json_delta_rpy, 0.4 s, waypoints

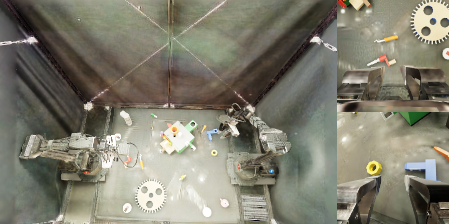R 193 -330 98, -40 55 -73, 92 23 -32, 35. L 2 254 275, 0 -29 -96, -100 0 0, 24. Camera -223 0 1250, 44 0 -90, 2 -100 1

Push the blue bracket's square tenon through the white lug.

{"right": {"position": {"x": 67.5, "y": -28.1, "z": -59.3}, "rotation": {"roll": 23.9, "pitch": -9.7, "yaw": -4.7}, "grip": 0.59}, "left": {"position": {"x": -0.3, "y": -0.3, "z": 0.3}, "rotation": {"roll": 0.1, "pitch": 0.0, "yaw": 0.1}}}
